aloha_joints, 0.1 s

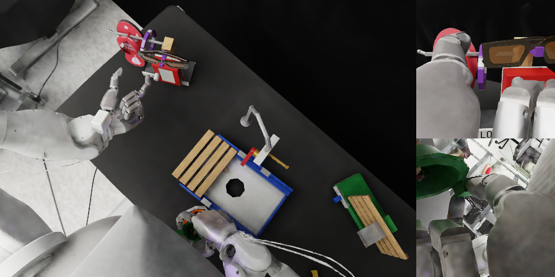R joints 90 -41 -38 119 -81 -6 1, 159 33 138, -63 36 -69, -66 -71 23, 11, tips -38 -89 191, -36 -106 191, -19 -80 96, 0 -82 92, 20 -87 81. L joints 15 -84 27 110 82 41 19, 378 413 196, 84 31 44, 54 -56 -63, 69, tips -52 63 200, -51 142 200, -17 78 100, 1 80 93, 21 83 84. Camera 261 25 998, 15 14 -98, 68 -73 0
[0.257, -1.461, 0.466, 1.916, 1.428, 0.707, 0.330, 0.71, -0.052, 0.063, 0.200, -0.051, 0.142, 0.200, -0.017, 0.078, 0.100, 0.001, 0.080, 0.093, 0.021, 0.083, 0.084, 1.574, -0.722, -0.665, 2.073, -1.415, -0.102, 0.024, 0.12, -0.038, -0.089, 0.191, -0.036, -0.106, 0.191, -0.019, -0.080, 0.096, 0.000, -0.082, 0.092, 0.020, -0.087, 0.081]

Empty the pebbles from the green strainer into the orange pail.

[0.257, -1.461, 0.466, 1.916, 1.428, 0.707, 0.330, 0.74, -0.052, 0.063, 0.200, -0.051, 0.142, 0.200, -0.017, 0.078, 0.100, 0.001, 0.080, 0.093, 0.021, 0.083, 0.084, 1.570, -0.723, -0.668, 2.079, -1.412, -0.102, 0.021, 0.00, -0.038, -0.089, 0.191, -0.036, -0.107, 0.191, -0.019, -0.080, 0.096, 0.000, -0.082, 0.092, 0.020, -0.087, 0.081]
